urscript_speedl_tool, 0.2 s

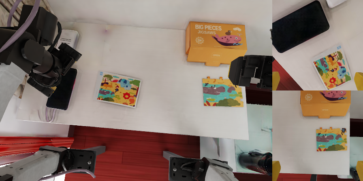R 285 388 152, 2 88 47, 100 1 -6, 94. L -225 510 192, -6 98 17, 58 -11 81, 94. Camera 698, 0 97 26, 100 0 0

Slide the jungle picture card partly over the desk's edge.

speedl(in_tool([0.000, 0.000, 0.000, 0.00, 0.00, 0.00]), a=5) # right
rq_move(0) # right
speedl(in_tool([-0.052, 0.004, 0.079, 0.18, -0.12, -0.65]), a=5) # left
rq_move(0) # left
